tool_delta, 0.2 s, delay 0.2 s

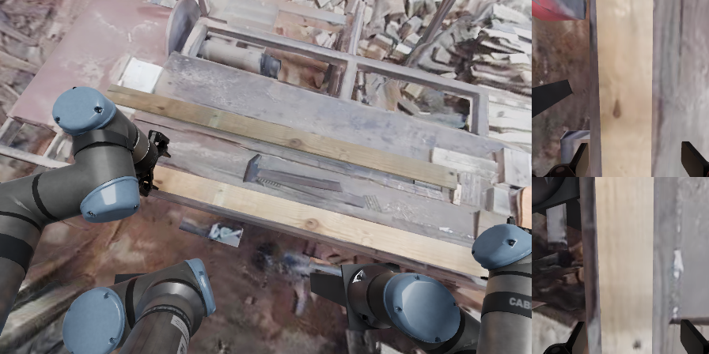R 553 643 17, 2 100 6, 26 -7 96, 87. L -251 642 233, 2 100 6, 26 -6 96, 87. Camera 750, 3 94 33, 100 -3 0

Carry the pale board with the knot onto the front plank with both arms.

R501503443500500500501 L499503443500500500501
